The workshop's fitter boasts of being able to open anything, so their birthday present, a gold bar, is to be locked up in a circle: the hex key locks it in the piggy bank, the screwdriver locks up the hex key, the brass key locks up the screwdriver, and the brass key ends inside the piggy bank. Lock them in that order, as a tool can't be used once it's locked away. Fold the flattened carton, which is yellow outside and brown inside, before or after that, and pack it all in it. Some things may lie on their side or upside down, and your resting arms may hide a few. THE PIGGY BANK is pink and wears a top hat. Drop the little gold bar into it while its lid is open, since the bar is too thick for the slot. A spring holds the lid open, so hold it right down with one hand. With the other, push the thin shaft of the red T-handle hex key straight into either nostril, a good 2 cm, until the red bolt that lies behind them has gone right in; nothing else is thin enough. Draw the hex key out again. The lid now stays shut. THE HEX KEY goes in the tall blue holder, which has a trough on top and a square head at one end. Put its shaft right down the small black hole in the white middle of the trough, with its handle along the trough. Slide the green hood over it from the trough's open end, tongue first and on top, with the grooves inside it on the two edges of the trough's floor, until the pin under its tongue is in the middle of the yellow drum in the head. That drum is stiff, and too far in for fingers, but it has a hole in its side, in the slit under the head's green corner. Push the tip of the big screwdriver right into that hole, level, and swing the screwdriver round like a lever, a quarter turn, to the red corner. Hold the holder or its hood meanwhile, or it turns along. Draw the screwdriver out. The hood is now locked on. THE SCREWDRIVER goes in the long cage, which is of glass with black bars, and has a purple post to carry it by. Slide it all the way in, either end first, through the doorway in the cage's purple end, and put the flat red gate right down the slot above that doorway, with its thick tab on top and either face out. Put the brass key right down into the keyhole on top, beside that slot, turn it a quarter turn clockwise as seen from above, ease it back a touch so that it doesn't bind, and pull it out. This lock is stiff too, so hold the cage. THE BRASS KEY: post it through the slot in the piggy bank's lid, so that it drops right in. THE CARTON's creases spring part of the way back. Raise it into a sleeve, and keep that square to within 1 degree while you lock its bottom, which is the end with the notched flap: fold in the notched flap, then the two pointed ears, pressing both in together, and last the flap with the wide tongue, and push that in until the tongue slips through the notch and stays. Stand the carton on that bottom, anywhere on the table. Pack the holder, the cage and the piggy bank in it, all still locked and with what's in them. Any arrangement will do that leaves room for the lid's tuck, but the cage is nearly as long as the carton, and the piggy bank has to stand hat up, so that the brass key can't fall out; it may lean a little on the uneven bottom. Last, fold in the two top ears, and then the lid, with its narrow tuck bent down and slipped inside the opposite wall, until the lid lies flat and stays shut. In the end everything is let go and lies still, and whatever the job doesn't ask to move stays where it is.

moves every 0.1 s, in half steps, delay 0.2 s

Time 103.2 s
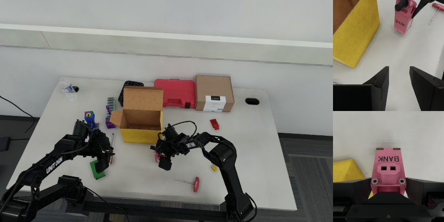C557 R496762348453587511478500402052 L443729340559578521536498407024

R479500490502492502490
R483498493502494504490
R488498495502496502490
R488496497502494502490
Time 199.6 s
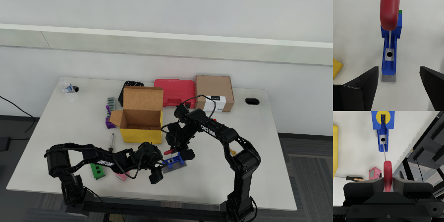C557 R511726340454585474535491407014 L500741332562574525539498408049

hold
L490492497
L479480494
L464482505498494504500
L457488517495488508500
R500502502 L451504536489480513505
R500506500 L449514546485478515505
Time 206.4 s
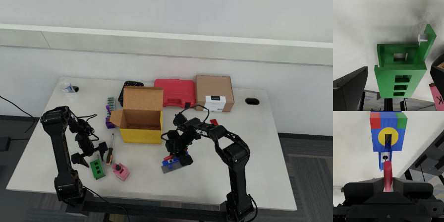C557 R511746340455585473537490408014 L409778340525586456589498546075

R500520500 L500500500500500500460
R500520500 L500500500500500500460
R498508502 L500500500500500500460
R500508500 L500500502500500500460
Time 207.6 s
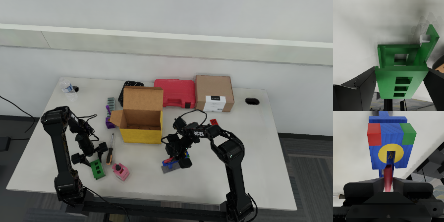C557 R511754340455585473537490408014 L409779340525586455589498546052

R500500500500500498516
R500500500500500498513
hold
hold
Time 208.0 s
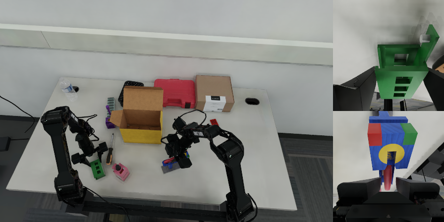C557 R511754340456585473537490408028 L409779340525586455589498546052

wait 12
R504486502 L500482498
R508470505 L502466498
R514456505504498500500 L502438494502504494490
R516450503508496499500 L503418488503508492490
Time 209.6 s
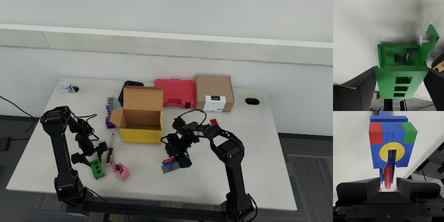C557 R511751341456585473536490407028 L409776340525586455589498546052

R510458495512490499510 L503416482503510490490
R505470490514488497510 L504424478503510490490
R503478488516488497506 L504428480503510488490
R504488494510492497500 L503458486501506492490
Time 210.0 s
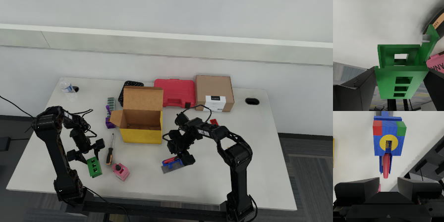C557 R513742340458588478542497409037 L409758337528585456591490540052

R501488490512490497509 L507458485503508492490
R501484486518486497509 L512444479505510490490
R499486484520486496506 L514440479505512488490
R501484482524484496510 L528448494507516483490
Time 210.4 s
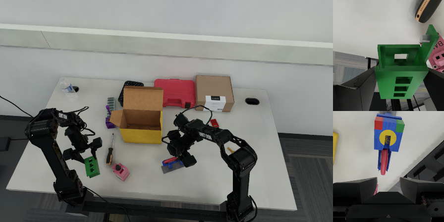C557 R513740338461590482549504413045 L411749334531584456592484535052

R500478480530480496509 L543452509510520479490
R502478476530478496514 L554464528512520477490
R502482480526480496510 L559478537510520477490
R505486486520488498506 L549488534509516481490
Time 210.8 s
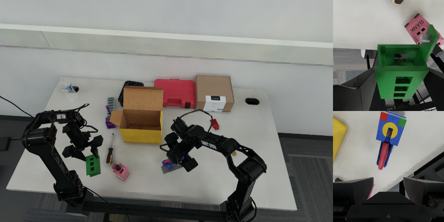C557 R513735334465593495560518422057 L418740335537582457593470522052

R503486488520488498500 L552488528507516481490
R501484486522486498500 L560486529506518479490
R501486488522486498500 L556486528507516481490
R494486494522486498500 L558486524506516479490
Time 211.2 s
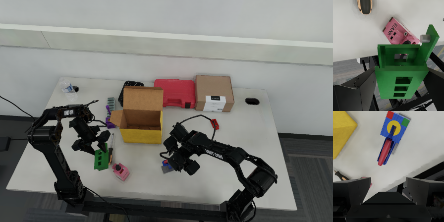C557 R514732332466594505568529432063 L429738342543579457589456510052

R486486499524486498500 L564486523506516479490
R482488501522488498500 L562486519507516481490
R475490508522488498500 L561484515506516479490
R465488513524486498500 L567482513506518477490
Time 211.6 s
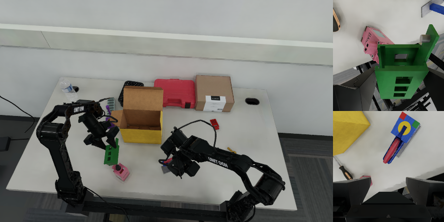C557 R510729331465592518575539446063 L442735347549574455582443497052

R461486513522486500500 L565482509504518480490
R461486511522490500500 L565482507504516480490
R457484513524490500500 L569482505504516480490
R455484510524488500500 L568480503504516480490
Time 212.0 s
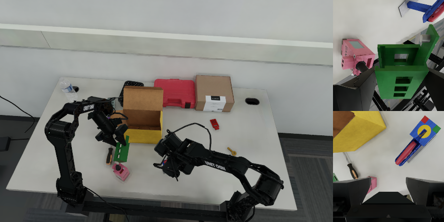C557 R504727334463589527578545457063 L453732348553569451574434488052

R453480510524488502500 L566480497502516480490
R452478506524490502500 L564480495502516480490
R456478505522492502500 L560482495503514482490
R476490504512494501500 L536488497501510488490
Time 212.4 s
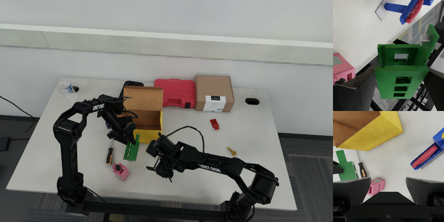C557 R494723335460583539581552473063 L466729348557562447562425478052

R476490502512496501500 L526492496499506492490
R474486498512496501500 L522492496500504494490
R472484498514494503500 L522492496500504494490
R478490502510496501500 L518496499502504494490
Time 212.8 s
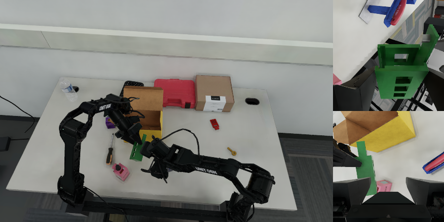C557 R488721336457578545581555481063 L473727347558559444555421474052

R482494499508496501500 L514496499500504494490
R490496501506498500500 L512496497
R492496499504498500500 L506498500
R492496499504498500500 L504498500
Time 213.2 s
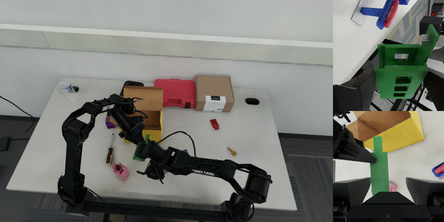C557 R485719336455575548581557487063 L476726347559556442552419473052

R490496499504498502500 L504498500
R490496499506498502500 L504498498
R490494501 L502498500500502498490
R496498500
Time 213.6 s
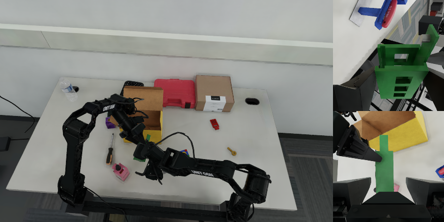C557 R483718335454573550581558490063 L476726347559556442552419473052

hold
hold
hold
hold
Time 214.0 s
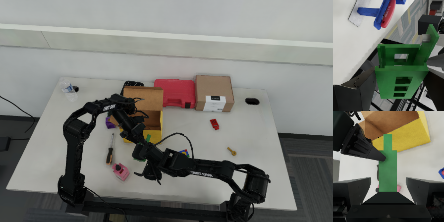C557 R482718335454573551581558490063 L477726347559556442551418473052

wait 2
R494506506
R491512511502500498500
R485514517
R485514517
R489510513
R493508509500500500500
